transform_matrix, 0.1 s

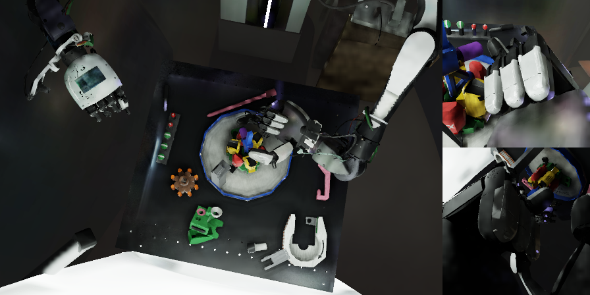R 426 -267 206, -16 42 -89, -74 -64 -17, 21, tips 20 95 72, 20 49 76, 16 74 8, 35 72 0, 52 73 -14. L 421 19 113, 54 -83 -17, -84 -49 -23, 72, tips 32 -118 71, 28 -20 74, 20 -72 11, 36 -69 -3, 50 -67 -14. Camera 735 22 1182, -25 -5 -97, -22 98 0
right matrix: 0.648 -0.745 -0.157 0.426 -0.639 -0.645 0.420 -0.267 -0.414 -0.172 -0.894 0.206; gripper: 0.021; thumb: 0.020 0.095 0.072; index: 0.020 0.049 0.076; middle: 0.016 0.074 0.008; ring: 0.035 0.072 0.000; little: 0.052 0.073 -0.014
left matrix: -0.105 -0.838 0.535 0.421 -0.267 -0.495 -0.827 0.019 0.958 -0.230 -0.171 0.113; gripper: 0.072; thumb: 0.032 -0.118 0.071; index: 0.028 -0.020 0.074; middle: 0.020 -0.072 0.011; ring: 0.036 -0.069 -0.003; little: 0.050 -0.067 -0.014

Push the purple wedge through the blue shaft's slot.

right matrix: 0.649 -0.744 -0.156 0.426 -0.639 -0.645 0.419 -0.267 -0.413 -0.172 -0.894 0.206; gripper: 0.027
left matrix: -0.106 -0.843 0.528 0.421 -0.273 -0.486 -0.830 0.017 0.956 -0.232 -0.179 0.113; gripper: 0.034; thumb: 0.032 -0.112 0.071; index: 0.029 -0.024 0.074
